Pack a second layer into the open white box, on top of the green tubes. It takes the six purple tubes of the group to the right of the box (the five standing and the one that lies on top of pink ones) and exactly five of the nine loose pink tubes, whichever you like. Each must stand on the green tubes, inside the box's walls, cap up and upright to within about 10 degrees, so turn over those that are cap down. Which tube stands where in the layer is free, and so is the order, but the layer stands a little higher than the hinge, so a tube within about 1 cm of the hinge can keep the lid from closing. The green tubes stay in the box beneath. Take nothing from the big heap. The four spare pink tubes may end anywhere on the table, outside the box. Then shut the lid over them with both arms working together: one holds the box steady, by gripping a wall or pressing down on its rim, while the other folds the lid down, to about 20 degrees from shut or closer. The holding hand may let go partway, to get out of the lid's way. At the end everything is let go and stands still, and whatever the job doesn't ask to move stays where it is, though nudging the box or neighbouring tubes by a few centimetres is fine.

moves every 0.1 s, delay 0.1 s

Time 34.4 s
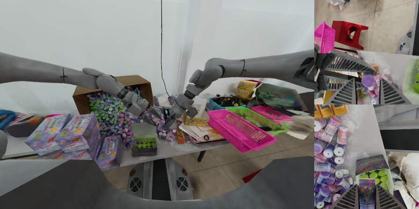C530 R510601352453588499489493401028e614516306 L502589350571571501432568473041e394491295 E500530

R495491496505490503500
R497495499503495502500
R498497500
R498498501
R498498502
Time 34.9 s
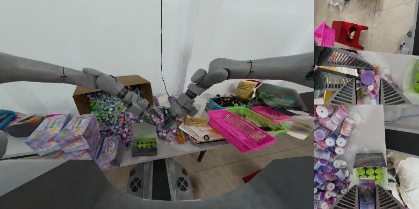C530 R509599350451587499502500400028e616516303 L502589350571571501432568473041e394491295 E500530

R498498501
R499498501
R499498501
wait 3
L505504500500499502500
L510509499501499504500
L513512498501499504500
L513513499
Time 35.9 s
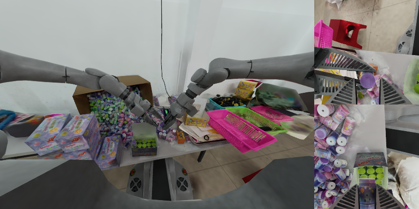C530 R509599350450587499502500400028e616516303 L505591350568573502430566473041e395491296 E500530

L510511500
L507509500
R497498500 L504506499499500501484
R495497499 L501504499499500501484
R495497499 L498503498499500501491
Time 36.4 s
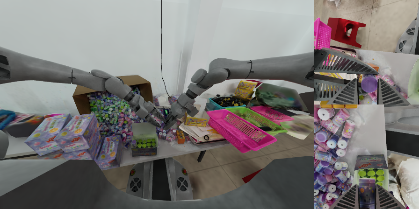C530 R510600351451587500501500400028e616516303 L508594351567574503429566473030e398491299 E500530

R496498498 L499500498
R496498498
R496498498
R497498498
R497498498
R496498498500500501511
R496498499500500501511
R497498499499500500507
hold
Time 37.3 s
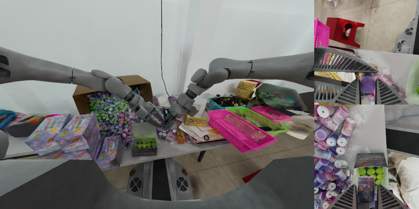C530 R509599350451587500501500400036e616516303 L508594351567574502429565473027e398491299 E500530

hold
hold
R503492500 L492500496499500504500
R507485501 L484501494499500507500
R510486503499505499500 L472503493500500513500
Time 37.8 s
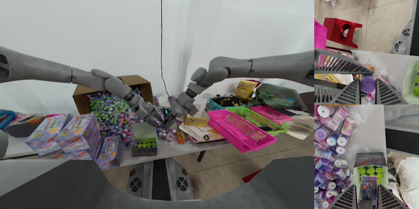C530 R510597350451587499501500400037e616515303 L506595349564577501426562473027e398489299 E500530

R511489506498510498500 L463506490501499519500
R509499509495517496500 L456507488501500523500
R507507513494522495500 L451508486501500526500e505482494
R506515514493525493500 L450509486501500527500e509483498
R506519513492526493500 L452510484500500526500
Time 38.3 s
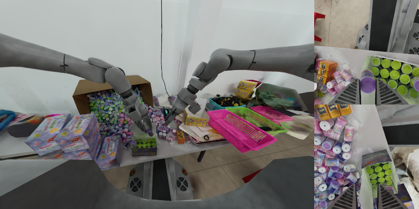C530 R512594355455589507474494404037e614512305 L485600342531595501409530473027e399481295 E500530

R505521513492526493500 L459514487500500522500
R504520514492526493500 L466518489500500518500
R504520514492526492500 L477521493500500511500
R502516518493526493500e478486515 L487522496500500507500e516496511
R501514520494526494500 L494519497499500503500e514496509
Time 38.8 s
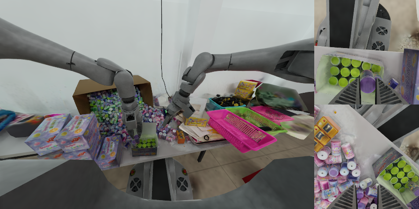C530 R514604361470595510432486428037e604511314 L468609337502600500404502473027e406476298 E500530

R500512521495527494500 L498512500
R500513519494527493500 L499505502
R500514518494526493500 L499503500
R500515518494526494500
R500517516493527494500 Le505494500
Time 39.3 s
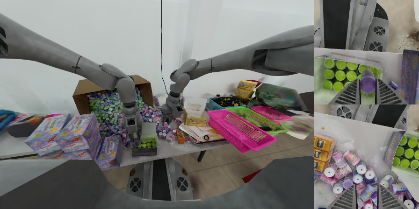C530 R514610369486599509405489470037e592508320 L467613337500600500403500474027e409476301 E500530

R501519515493526494500 Le506493499
R501520514493525494500 L501497501
R501524511494522495500
R501528509495517495500
R501531504496510497500
